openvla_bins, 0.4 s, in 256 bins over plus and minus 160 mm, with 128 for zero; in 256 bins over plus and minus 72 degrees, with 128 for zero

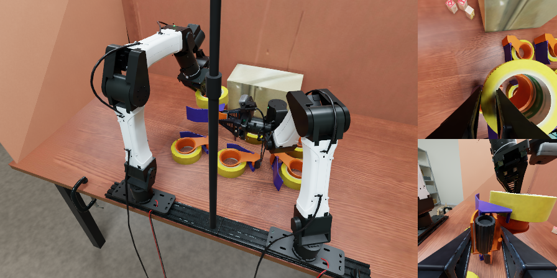R 55 -69 910, -93 -22 29, 36 -67 65, 41. L -29 -178 959, 28 50 82, 85 27 -46, 22. Camera 733, 0 -74 -67

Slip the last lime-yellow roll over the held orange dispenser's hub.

128 128 128 128 128 128 0 128 128 129 128 128 128 0
